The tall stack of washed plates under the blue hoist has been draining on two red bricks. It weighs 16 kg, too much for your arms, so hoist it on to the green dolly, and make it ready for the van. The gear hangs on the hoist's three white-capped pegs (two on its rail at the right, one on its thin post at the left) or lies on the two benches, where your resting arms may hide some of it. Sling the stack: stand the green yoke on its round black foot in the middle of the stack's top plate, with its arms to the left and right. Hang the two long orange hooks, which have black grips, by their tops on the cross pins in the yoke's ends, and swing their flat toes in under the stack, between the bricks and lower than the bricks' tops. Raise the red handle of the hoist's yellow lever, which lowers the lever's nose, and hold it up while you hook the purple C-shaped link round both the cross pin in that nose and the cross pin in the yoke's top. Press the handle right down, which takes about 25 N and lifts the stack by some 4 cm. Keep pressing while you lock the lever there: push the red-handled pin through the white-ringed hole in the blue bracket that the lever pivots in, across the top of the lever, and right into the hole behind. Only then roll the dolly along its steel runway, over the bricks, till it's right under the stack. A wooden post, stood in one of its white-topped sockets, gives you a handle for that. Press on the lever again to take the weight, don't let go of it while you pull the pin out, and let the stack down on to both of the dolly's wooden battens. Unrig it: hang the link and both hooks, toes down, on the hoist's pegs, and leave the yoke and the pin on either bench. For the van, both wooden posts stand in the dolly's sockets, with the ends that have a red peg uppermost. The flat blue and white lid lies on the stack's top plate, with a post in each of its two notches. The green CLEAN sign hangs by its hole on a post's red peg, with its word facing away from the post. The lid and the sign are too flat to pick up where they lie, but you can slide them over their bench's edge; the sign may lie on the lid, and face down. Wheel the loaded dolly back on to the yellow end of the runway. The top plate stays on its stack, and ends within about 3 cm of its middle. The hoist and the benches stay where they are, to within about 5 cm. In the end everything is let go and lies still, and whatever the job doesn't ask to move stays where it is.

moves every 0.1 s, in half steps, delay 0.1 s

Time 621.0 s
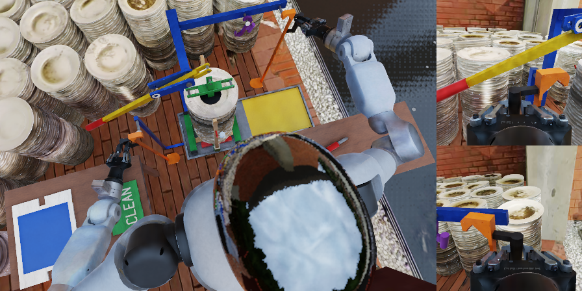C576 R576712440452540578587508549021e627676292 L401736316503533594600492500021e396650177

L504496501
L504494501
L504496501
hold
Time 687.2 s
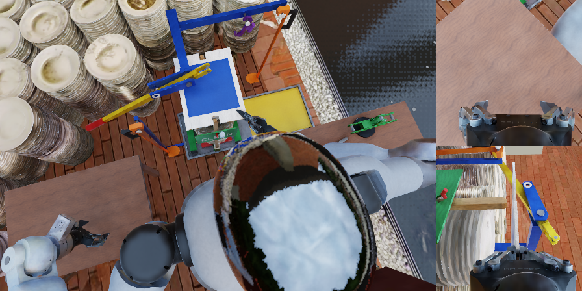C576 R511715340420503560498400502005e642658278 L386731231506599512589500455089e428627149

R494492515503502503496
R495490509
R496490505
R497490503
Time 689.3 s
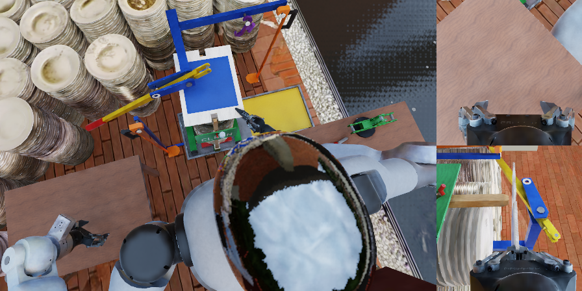C576 R510717341421499561501400500005e640663277 L386731231506599512589500455089e428627149

R502516499
R502516499
R501518498
R501514498
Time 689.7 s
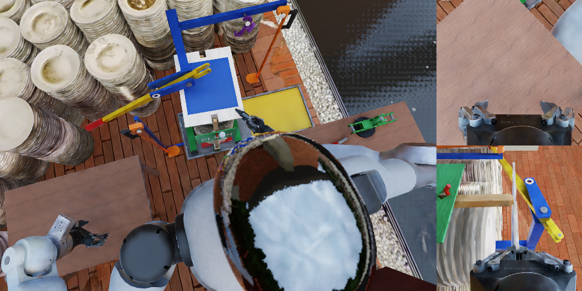C576 R510719341421499561501400500005e640664276 L386731231506599512589500455089e428627149

R501514498
R502514499
R501516498
R502514499
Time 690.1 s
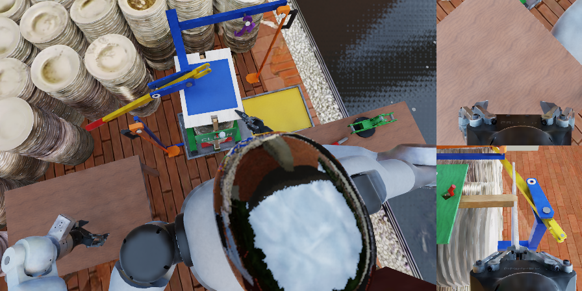C576 R510721341421499561501400500005e639666276 L386731231506599512589500455089e428627149

R501512498
R500514500
R501516498
R502514499
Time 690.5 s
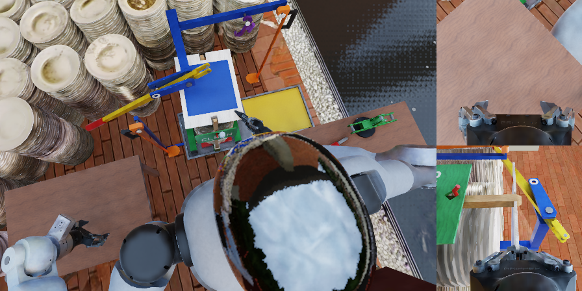C576 R510723341421499561501400500005e639667276 L386731231506599512589500455089e428627149

R502514499
R501516498
R501518498
R502514499
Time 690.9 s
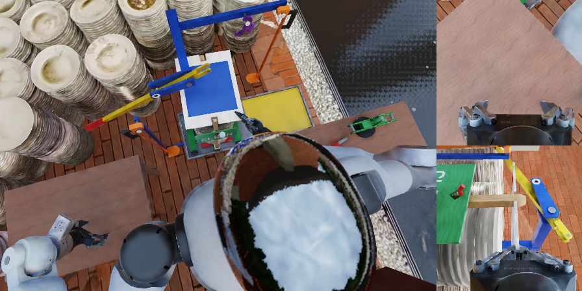C576 R510725341421499561501400500005e638668275 L386731231506599512589500455089e428627149

R502512501
R500514500
R501516498
R502514499
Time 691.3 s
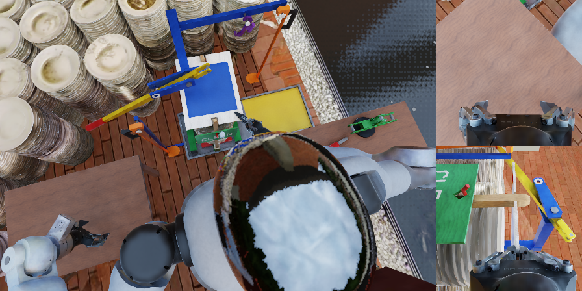C576 R510727341421499561501400500005e637670275 L386731231506599512589500455089e428627149

R502514499
R501514498
R501516498
R501512498
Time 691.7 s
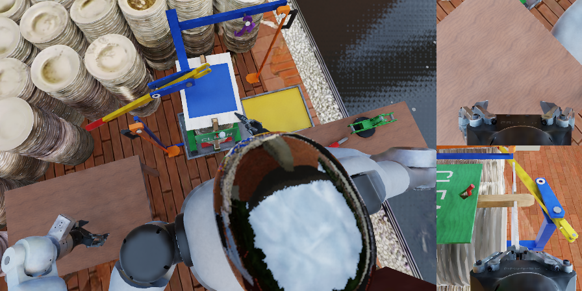C576 R510729341421499561501400500005e637671275 L386731231506599512589500455089e428627149

R501514498
R501516498
R502518499
R502512501
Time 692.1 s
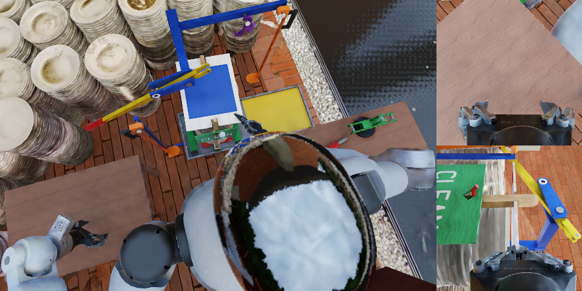C576 R510731341421499561501400500005e636672275 L386731231506599512589500455089e428627149

R500508500
R501504498
R501504498
R501504498
R501504498
R502504499
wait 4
